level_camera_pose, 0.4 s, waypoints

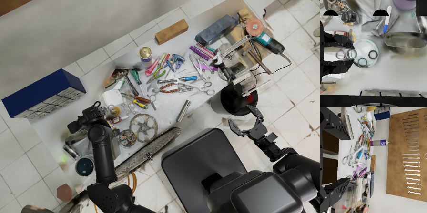R 391 955 71, -58 28 76, 79 -3 61, 108. L -331 1042 55, -7 99 9, -49 -11 87, 33. Camera 1110, 0 100 9, 100 0 0
R598739268442528576579497561108 L417761264493599509451489587033

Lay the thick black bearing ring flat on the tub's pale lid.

L417764264493599508451489587028
